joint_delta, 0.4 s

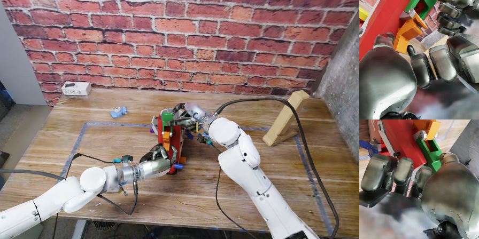R joints -30 -22 -31 -120 -13 -58 28, 597 49 264, 9 86 -51, -95 22 20, 27, tips 0 -142 245, 2 -176 246, 12 -136 156, 36 -137 150, 50 -146 133. L joints 37 64 52 -114 145 9 16, 546 59 172, 99 -17 -1, -16 -99 4, 33, tips -42 149 229, -40 192 226, -16 150 130, 6 152 125, 21 163 111. Camera 35 -25 880, 68 4 -74, 7 -100 0

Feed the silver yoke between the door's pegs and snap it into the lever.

R489477553473525492529503m500500500r500500500 L575546501404461525411504m500500500r500500500
